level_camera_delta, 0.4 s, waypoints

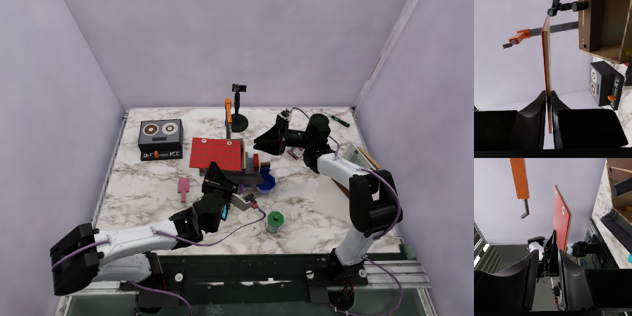R 80 673 514, -99 -1 15, -1 100 1, 26. L -56 691 429, 23 8 97, -13 99 -5, 5. Camera 954, 1 83 56, 100 -2 0

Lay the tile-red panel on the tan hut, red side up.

R500500500500500500501 L500480500505500489495
